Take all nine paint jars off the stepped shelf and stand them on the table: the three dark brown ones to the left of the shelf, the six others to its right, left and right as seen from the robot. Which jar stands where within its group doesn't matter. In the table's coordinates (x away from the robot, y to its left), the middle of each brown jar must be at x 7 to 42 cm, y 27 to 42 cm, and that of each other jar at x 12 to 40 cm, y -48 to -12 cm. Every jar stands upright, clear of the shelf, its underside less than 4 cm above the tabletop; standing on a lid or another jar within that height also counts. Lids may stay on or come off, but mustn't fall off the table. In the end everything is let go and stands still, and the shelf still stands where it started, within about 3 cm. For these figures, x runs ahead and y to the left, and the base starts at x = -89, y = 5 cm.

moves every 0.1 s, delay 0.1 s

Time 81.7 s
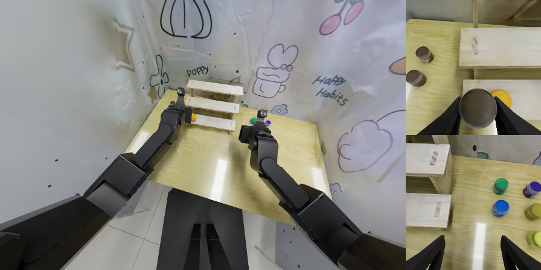C562 R551613318507564576600499492060e597599229 L474612344513564576599500483034e421597250

R454500514500482501500e489502518 L433514515500494500500e474491485
R455502515500483501500 L434527513499494501500e479493484
R452502516499482500500 L446544509497494500500
R449501516499482500500 L454551507497496500500
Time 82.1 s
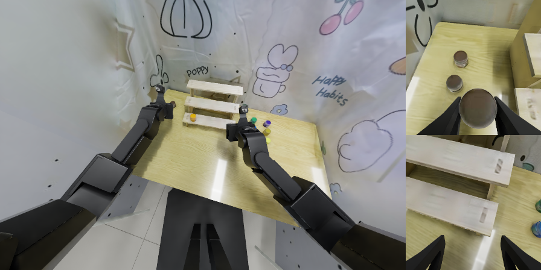C562 R533613322486564575598499519060e593599237 L453618351510561578599501487034e412594247

R441501518500484501500 L470550503497497499500
R436502519500486501500 L479545499497496501500
R435503518499491501500 L489535498497498500500
R440503518499497500500 L497528498
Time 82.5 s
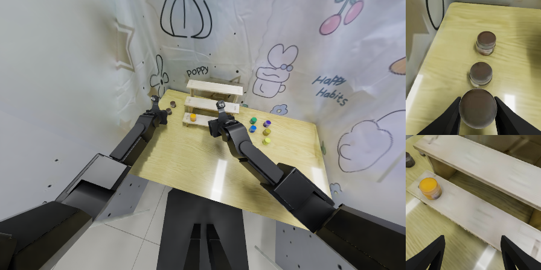C562 R510613329471564571593500538060e583600248 L444633353508562578599502489034e410593246

R451503515e452504517 L501521498
R459503512e460502512 L505516499
R474503510 L508509499
R481501510 L508505499
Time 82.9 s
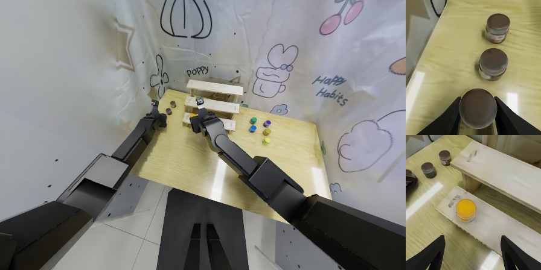C562 R494614333470564571592501538060e569601254 L442639353506563577599503489034e410593246

R488500507 L508503499
R492499504 L508502500
R496498504 L508502500
R497498504 L508503499
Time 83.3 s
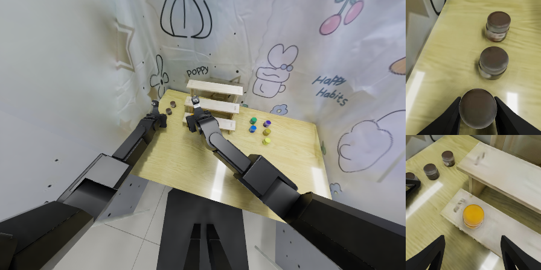C562 R492615333471565570592500538060e566601256 L443639353507563577599502489034e411594246

R497498504 L507502499
R497498504 L503500500
R497497502
R498498501
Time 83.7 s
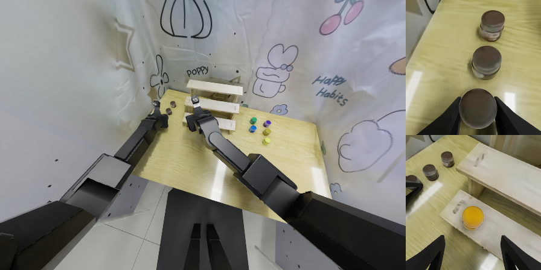C562 R491614334471565571592500538060e566601256 L444639353508563577599501489034e412594246

hold
hold
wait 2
R497507506 L500499500500500500527
R495514512 L500499500500500500527
